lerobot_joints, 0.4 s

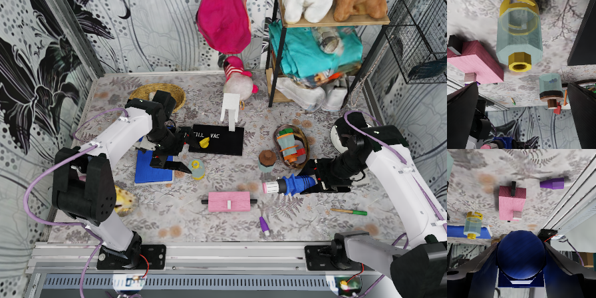R joints 6 68 60 -80 -21 89, 166 -192 164, -1 36 -93, -99 -13 -4, 42. L joints -17 98 75 -64 17 -95, 282 138 107, -3 -27 -96, 98 -20 2, 90. Camera -117 6 852, 50 3 -86, 1 -100 -3
{"right_j1.pos": 6.4, "right_j2.pos": 68.2, "right_j3.pos": 60.2, "right_j4.pos": -80.3, "right_j5.pos": -21.5, "right_j6.pos": 89.1, "right_grip.pos": 47, "left_j1.pos": -16.8, "left_j2.pos": 98.4, "left_j3.pos": 74.8, "left_j4.pos": -64.2, "left_j5.pos": 17.2, "left_j6.pos": -94.8, "left_grip.pos": 99}

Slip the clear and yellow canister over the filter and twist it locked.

{"right_j1.pos": 6.3, "right_j2.pos": 68.2, "right_j3.pos": 60.2, "right_j4.pos": -80.4, "right_j5.pos": -20.0, "right_j6.pos": 89.0, "right_grip.pos": 0, "left_j1.pos": -17.6, "left_j2.pos": 99.4, "left_j3.pos": 70.3, "left_j4.pos": -59.3, "left_j5.pos": 17.1, "left_j6.pos": -97.1, "left_grip.pos": 83}
